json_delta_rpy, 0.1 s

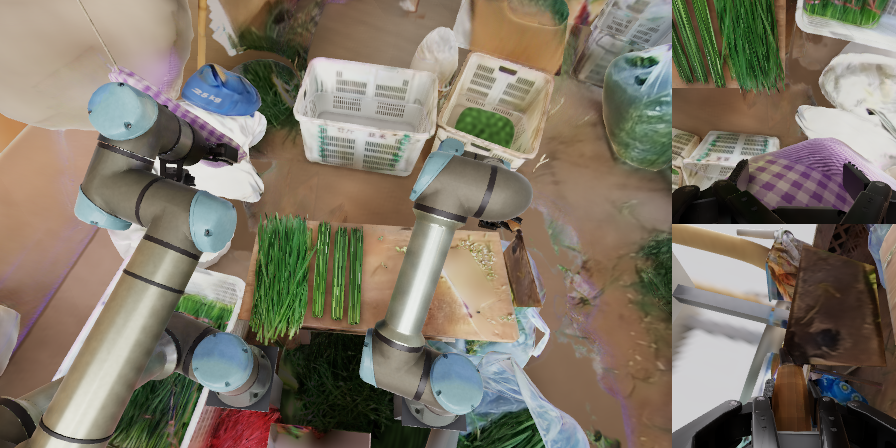R 481 -502 113, -59 -80 6, -23 10 -97, 33. L 375 313 438, 51 0 -86, -1 100 0, 88. Camera -127 2 1028, 52 3 -85, 8 -100 1

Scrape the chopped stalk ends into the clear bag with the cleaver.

{"right": {"position": {"x": 4.5, "y": 27.5, "z": -1.6}, "rotation": {"roll": 0.6, "pitch": 0.1, "yaw": 0.0}, "grip": 0.00}}
